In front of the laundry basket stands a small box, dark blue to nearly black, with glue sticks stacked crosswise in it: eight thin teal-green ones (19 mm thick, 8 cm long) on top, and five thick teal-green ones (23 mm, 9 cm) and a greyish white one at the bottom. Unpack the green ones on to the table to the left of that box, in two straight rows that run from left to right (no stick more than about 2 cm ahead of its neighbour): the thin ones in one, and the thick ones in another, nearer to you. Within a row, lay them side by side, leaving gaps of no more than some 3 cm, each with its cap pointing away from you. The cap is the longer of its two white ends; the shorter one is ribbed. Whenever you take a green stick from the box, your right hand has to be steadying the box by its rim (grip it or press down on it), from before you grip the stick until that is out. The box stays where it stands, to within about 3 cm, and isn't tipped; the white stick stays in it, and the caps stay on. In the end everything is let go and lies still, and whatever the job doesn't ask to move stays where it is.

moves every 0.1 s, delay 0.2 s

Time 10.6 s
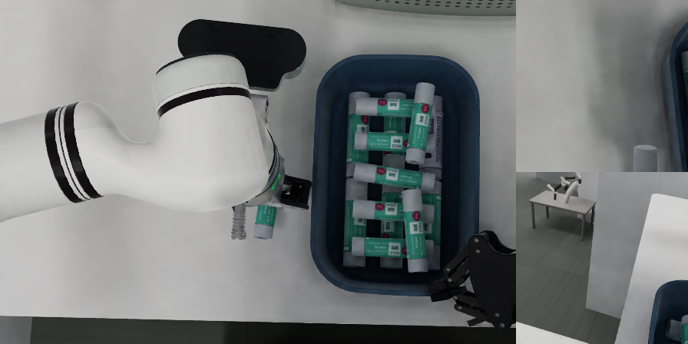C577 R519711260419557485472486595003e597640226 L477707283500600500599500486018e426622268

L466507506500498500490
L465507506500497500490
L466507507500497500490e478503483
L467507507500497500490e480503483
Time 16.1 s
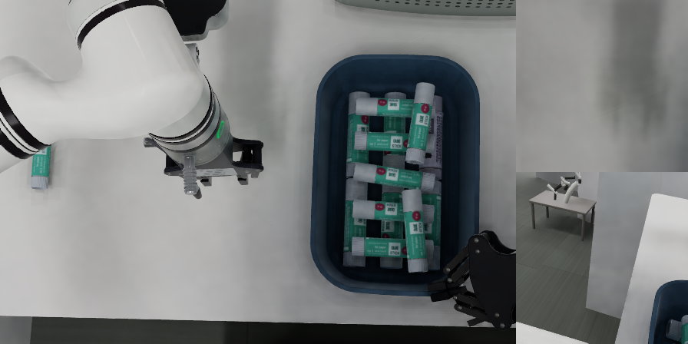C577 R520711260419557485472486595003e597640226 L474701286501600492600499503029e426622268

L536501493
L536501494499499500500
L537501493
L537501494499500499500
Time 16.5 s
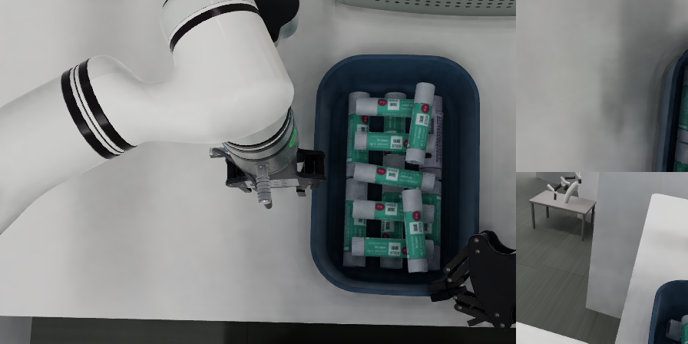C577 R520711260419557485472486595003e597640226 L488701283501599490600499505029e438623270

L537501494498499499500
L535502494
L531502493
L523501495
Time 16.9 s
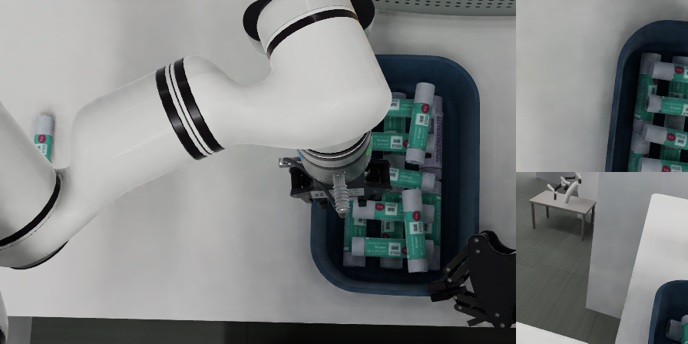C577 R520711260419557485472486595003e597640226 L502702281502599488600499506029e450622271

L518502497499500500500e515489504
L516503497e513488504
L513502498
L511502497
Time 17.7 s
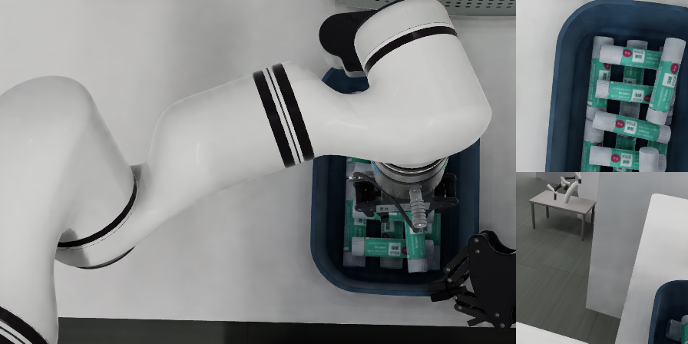C577 R520711260419557485472486595003e597640226 L513704278502599487600499506029e462618271

L504503500
L504503499
L504504498
L503502499
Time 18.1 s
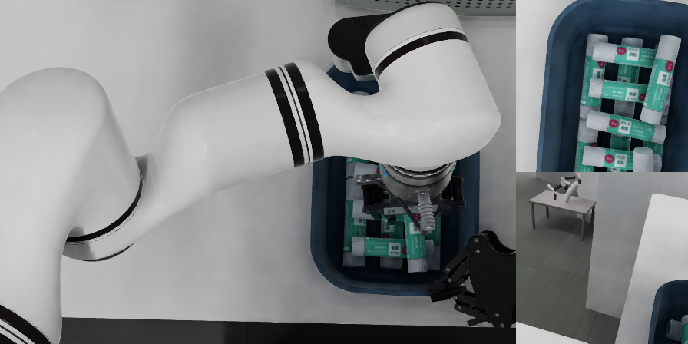C577 R520711260419557485472486595003e597640226 L515705278502599487600499506029e463616271

Le501495502
Le500495502
hold
hold
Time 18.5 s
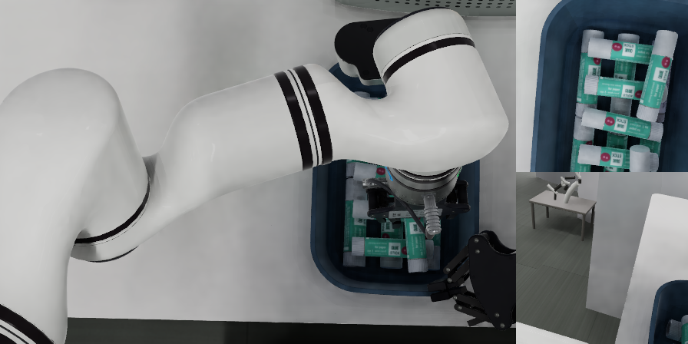C577 R520711260419557485472486595003e597640226 L515706277502599487600499506029e464616271

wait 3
L500511498499499500500
L500521498
L500516497
L501510498
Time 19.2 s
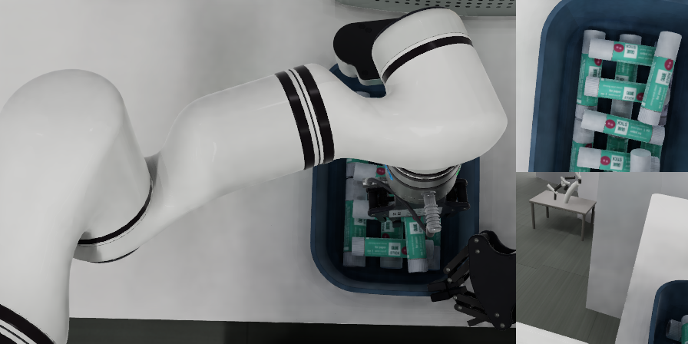C577 R520711260419557485472486595002e597640226 L515710277502599487600499507029e465616271

L501510499
L500507498500500500472e500498501
L500503499500500500472e499496503
L500500501501500500483
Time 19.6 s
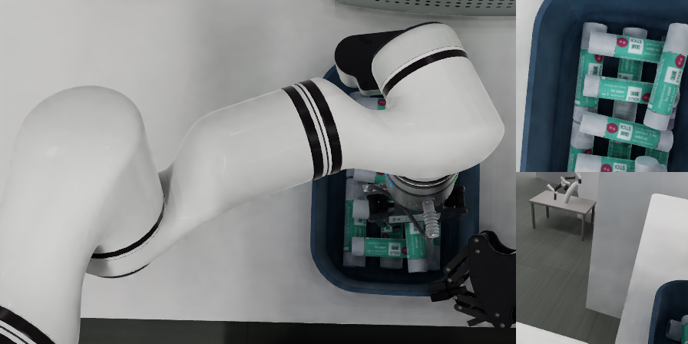C577 R520711260419557485472486595002e597640226 L516714276502599486600499508018e466618269

L500500501500500500483
L500500500500500500483
L500495500
L500490499
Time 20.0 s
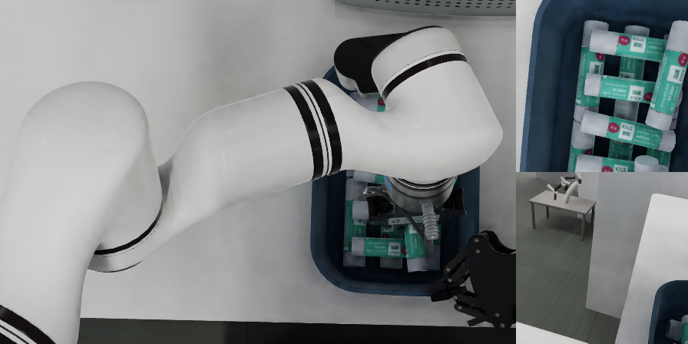C577 R520711260419557485472486595002e597640226 L516714277502599487600499508018e465617270

L499482501
L500475500
L500484501
L500495501e498492504
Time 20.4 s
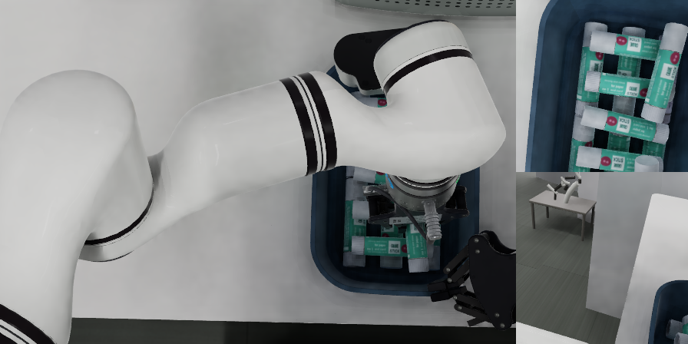C577 R520711260419557485472486595002e597640226 L516706276502599487600499508018e464614272

Le499495503
hold
hold
hold
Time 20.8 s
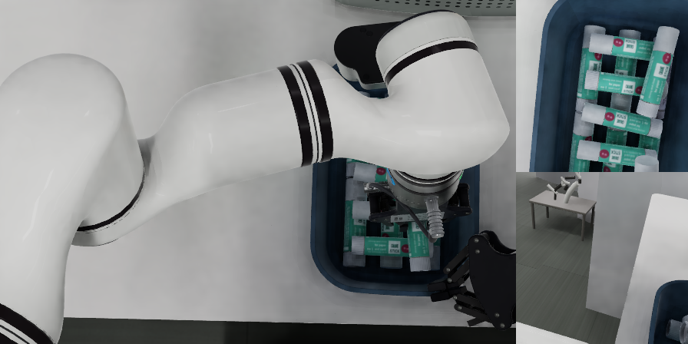C577 R520711260419557485472486595002e597640226 L516706276502599487600499508018e462612273

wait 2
L488494503
L476489505
L466491508
L465494508500501500490
L464498508
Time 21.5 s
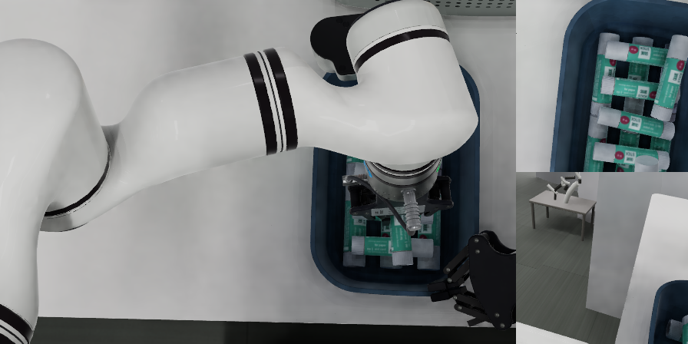C577 R520711260419557485472486595002e597640226 L508702278502599487600499507018e456611275

L464501508
L463505507500501501490
L464507507
L465508507
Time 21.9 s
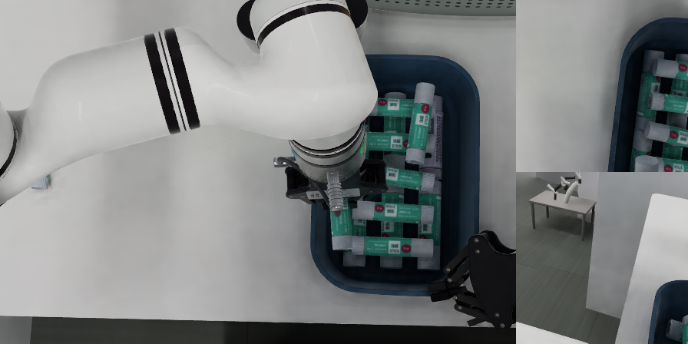C577 R520711260419557485472486595002e597640226 L492703282502599487600499506018e441611276

L466508508500501500490
L465509508
L466509507
L465509507500501500490
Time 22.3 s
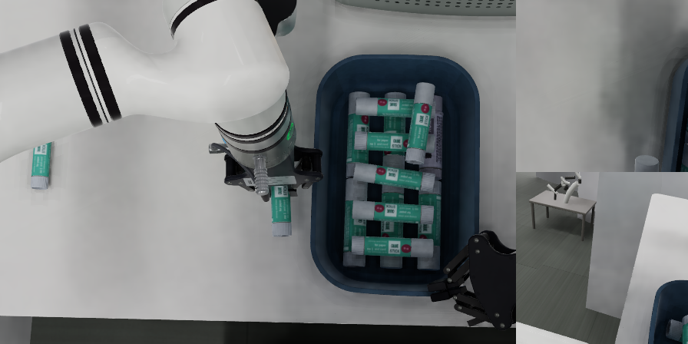C577 R520711260419557485472486595002e597640226 L480706285502599487600499504018e431612275

L466509507
L466509506e480507489
L466509506500501501490e481507489
L465509507
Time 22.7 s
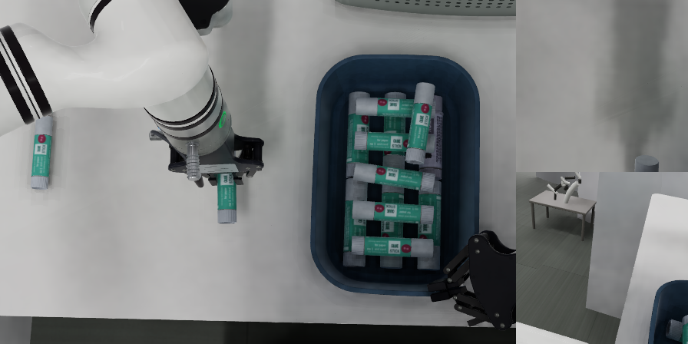C577 R520711260419557485472486595002e597640226 L466709289502599487600499503018e422613272

L465508507
L466508507
L466508507499500500490
L467508507
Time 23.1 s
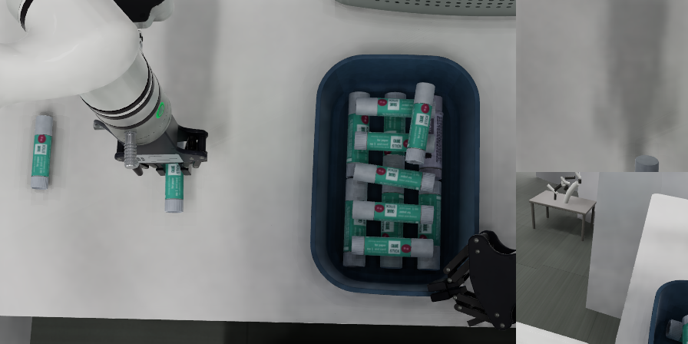C577 R520711260419557485472486595002e597640226 L450713292500599487600500501018e414614268

L467508507500501500490
L467509507
L468509507
L481505504
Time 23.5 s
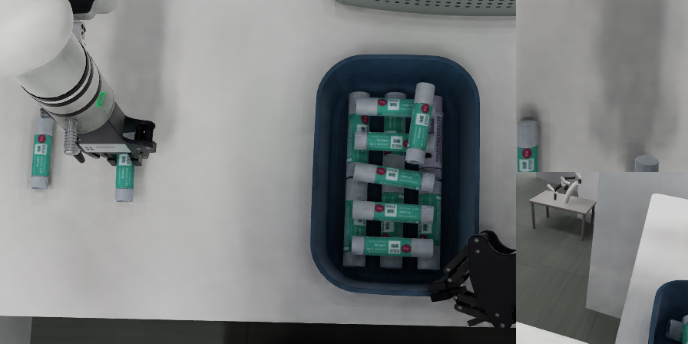C577 R520711260419557485472486595002e597640226 L438716295500599486600500499018e411614266

L485505503
L485507504
L482508503
L491505502
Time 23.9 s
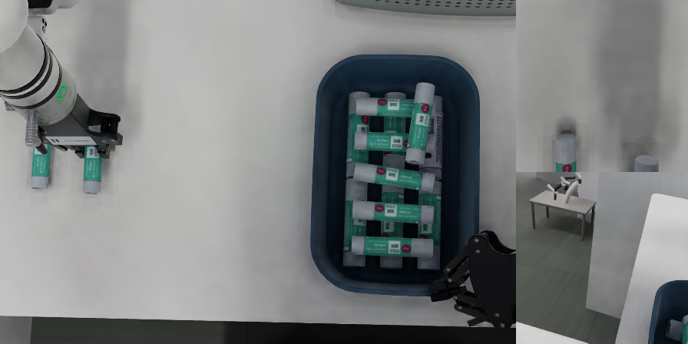C577 R520711260419557485472486595002e597640226 L429719297499599487600501500018e409614264

L494505502
L495506502500501500490
L494506501
L496504501e501506497
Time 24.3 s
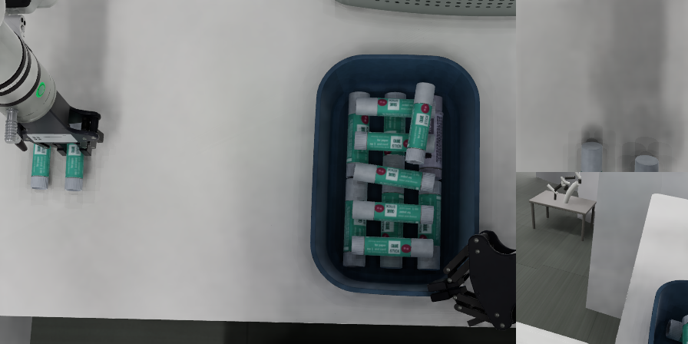C577 R520711260419557485472486595002e597640226 L425721298499599486600501500018e410616264

L497503501
L498505499
L499506499
L500506500
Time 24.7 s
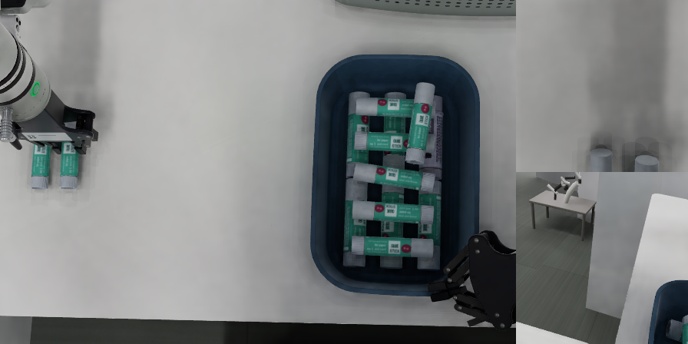C577 R520711260419557485472486595002e597640226 L423722298499599486600501499018e410617264

L500505500
L500503500500501500514
L500502500500501500512
L500501500500501500509
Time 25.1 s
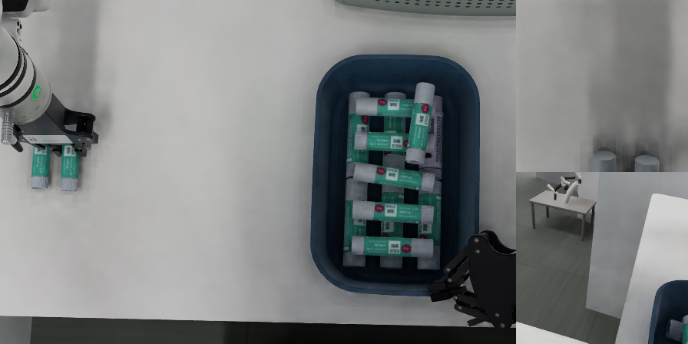C577 R520711260419557485472486595002e597640226 L423724298499599486600501499024e411618264

hold
hold
hold
L501484500
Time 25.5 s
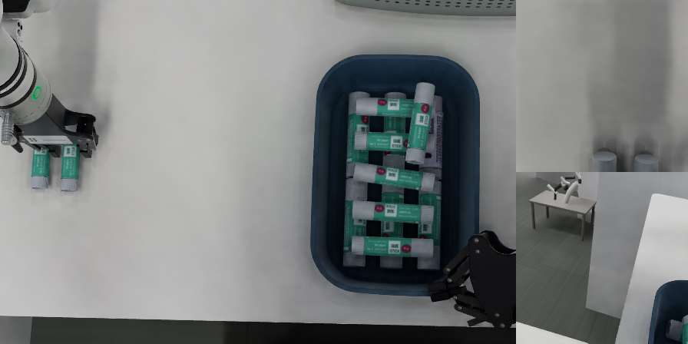C577 R520711260419557485472486595002e597640226 L423723298499599486600501499029e410616264

L502468500
L516462502501500500500
L531462501
L537469502502502499500
L530477502503502499500
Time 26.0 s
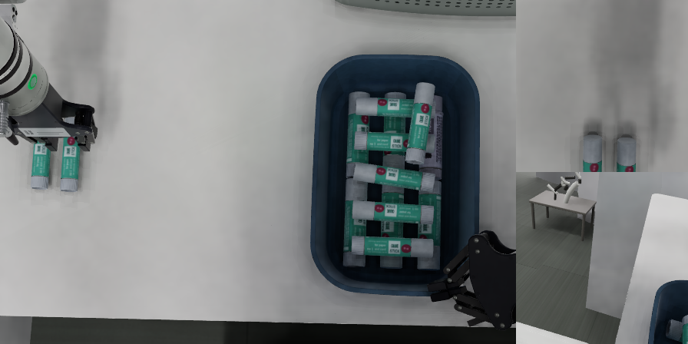C577 R520711260419557485472486595002e597640226 L431711298499599487600501499029e408612264

L529483501503502500500
L531485502504502500500
L534489502504502499500e510504505
L533491501504502499500e512507506
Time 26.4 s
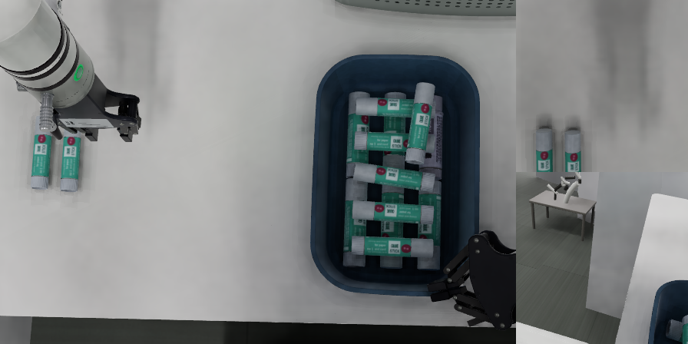C577 R520711260419557485472486595002e597640226 L444703299500600492600500497029e409609267

L535494500504503499500
L536496501503503500500
L536499501503502500500
L536500501504502500500
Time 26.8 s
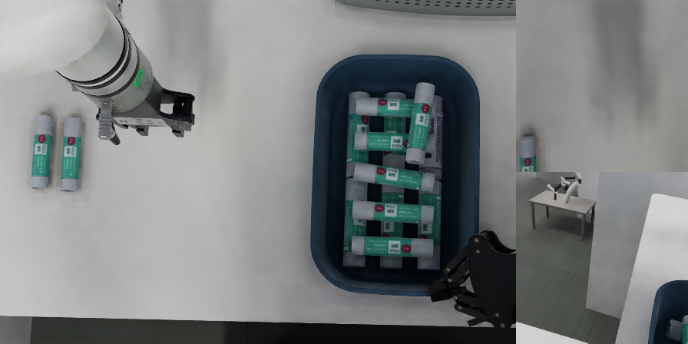C577 R520711260419557485472486595002e597640226 L458700299501600497600499494029e415611270

L536501500504503500500
L537501500504503499500
L537502501504503499500
L536502501504503500500
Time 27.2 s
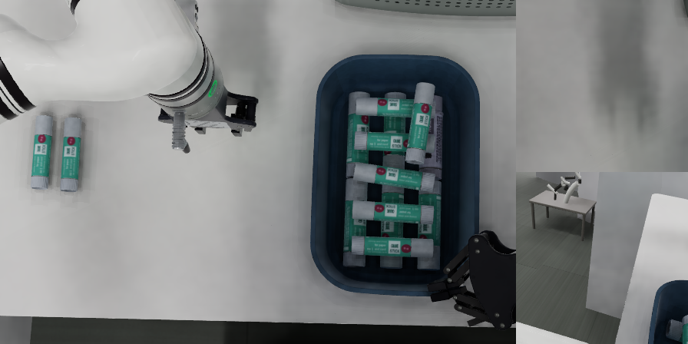C577 R520711260419557485472486595002e597640226 L472700299501600503600499492029e425613273

L536501501504502500500e529509503
L536501500504502499500e529510501
L536502500503502499500
L536501501503502500500
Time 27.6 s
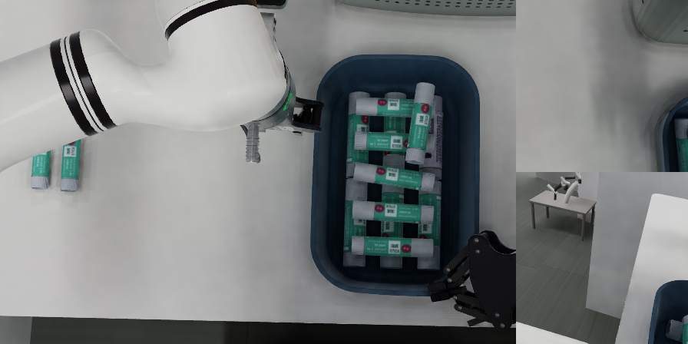C577 R520711260419557485472486595002e597640226 L489701299502600509599499489029e437615275

L537501501504502500500
L537502500504502500500
L534502500504502500500
L529502500503502500500
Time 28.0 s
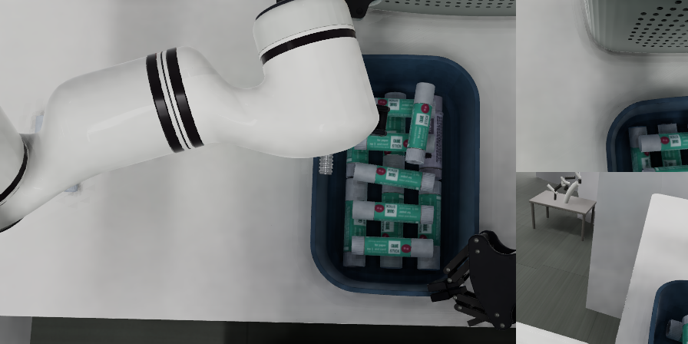C577 R520711260419557485472486595002e597640226 L503702300502599514599500486029e449616274

L522502500
L517502501501501500500
L515503501
L513503500501500499500
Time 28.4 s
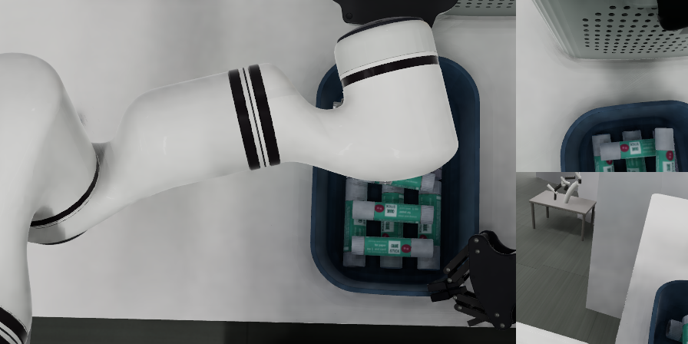C577 R520711260419557485472486595002e597640226 L511703300502599516599500485029e457616273

L510502500
L506501500e506491502
L504501501e505490503
L504502502
